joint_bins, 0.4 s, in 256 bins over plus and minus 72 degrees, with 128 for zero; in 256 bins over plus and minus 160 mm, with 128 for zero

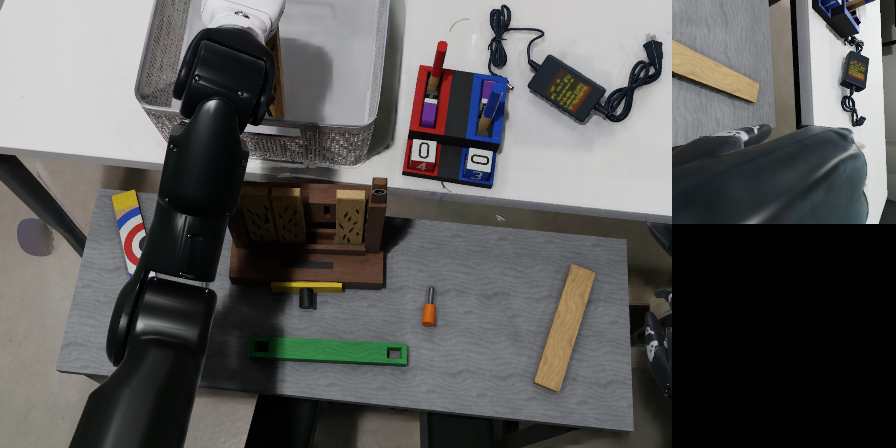R joints 9 -26 -2 -20 -61 4 -2, 398 -300 42, 74 38 -55, 62 -7 78, 22, tips -29 87 167, -31 134 176, -32 98 117, -51 101 113, -69 103 108. L joints -61 7 4 23 98 -6 -57, 642 180 179, 28 21 -94, 96 -16 25, 13, tips -12 102 167, -14 137 176, 0 104 118, 20 108 119, 38 109 119. Camera 150 50 875, 36 3 -93, 8 -100 0

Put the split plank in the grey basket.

128 128 128 128 128 128 128 76 128 128 128 128 128 128 128 128 128 128 128 128 128 128 128 128 128 128 128 128 128 128 0 128 128 128 128 128 128 128 128 128 128 128 128 128 128 128
